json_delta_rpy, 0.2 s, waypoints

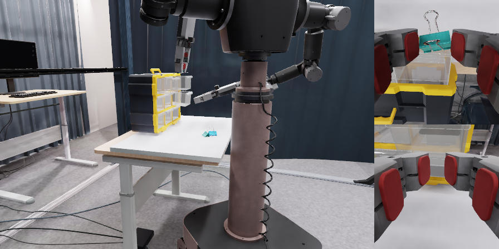R 566 -34 147, 54 77 -34, 81 -58 -3, 25. L 358 159 332, 12 11 -99, -73 68 -1, 40. Camera -808 679 355, 88 -42 -23, -43 -90 0

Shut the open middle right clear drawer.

{"right": {"position": {"x": -0.1, "y": 0.3, "z": 0.2}, "grip": 0.24}, "left": {"position": {"x": 10.5, "y": 6.2, "z": 10.1}, "rotation": {"roll": 0.0, "pitch": 0.0, "yaw": -0.4}, "grip": 0.37}}
